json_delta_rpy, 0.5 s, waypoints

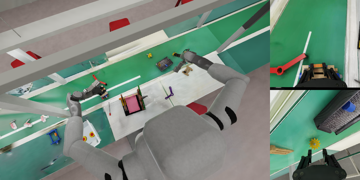R 512 -528 62, 56 -20 -81, 61 76 24, 30. L 520 195 45, 17 -69 -70, -97 -26 1, 24. Camera 129 95 1014, 26 -13 -96, -45 -89 0

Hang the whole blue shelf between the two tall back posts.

{"right": {"position": {"x": -0.1, "y": 0.0, "z": -0.2}, "rotation": {"roll": 0.0, "pitch": 0.0, "yaw": -0.1}}, "left": {"position": {"x": 0.0, "y": 0.1, "z": 0.0}, "rotation": {"roll": 0.2, "pitch": 0.0, "yaw": 0.0}, "grip": 0.49}}
